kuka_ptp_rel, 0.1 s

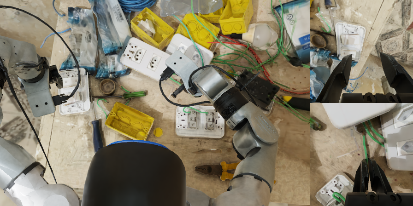R joints -61 -27 49 24 37 65 21, 340 -70 12, 23 25 -94, 76 -65 1, 3. L joints -100 70 -116 35 17 -66 -41, 280 260 93, -1 0 -100, -35 94 0, 50. Camera 17 -15 883, 30 2 -95, 7 -100 0

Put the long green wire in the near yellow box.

R: PTP_REL {A1 -0.23, A2 0.10, A3 0.07, A4 0.35, A5 -0.09, A6 -0.08, A7 0.26}
R: GRIP(0.0)
L: GRIP(49.9)
